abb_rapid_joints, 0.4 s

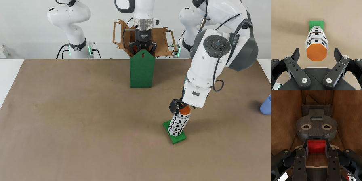R joints 15 -5 36 -118 -11 123 -123, 378 27 213, 26 0 -97, -1 100 -1, 35. L joints -6 34 -24 -62 13 94 -46, 682 188 228, 0 -1 -100, 36 -93 1, 86. Camera 1045 -31 878, -58 3 -81, 2 100 2
T_ROB_R: MoveAbsJ [15.5,-4.7,35.8,-118.2,-10.7,123.2,-122.8], vmax, fine, tool0;
T_ROB_R: g_MoveTo 34.9;
T_ROB_L: MoveAbsJ [-6.5,34.0,-24.2,-61.9,12.7,93.7,-45.5], vmax, fine, tool0;
T_ROB_L: g_MoveTo 86.4;

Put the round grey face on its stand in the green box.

T_ROB_R: MoveAbsJ [15.5,-3.6,36.0,-119.1,-11.5,124.6,-122.0], vmax, fine, tool0;
T_ROB_R: g_MoveTo 0.4;
T_ROB_L: g_MoveTo 86.7;
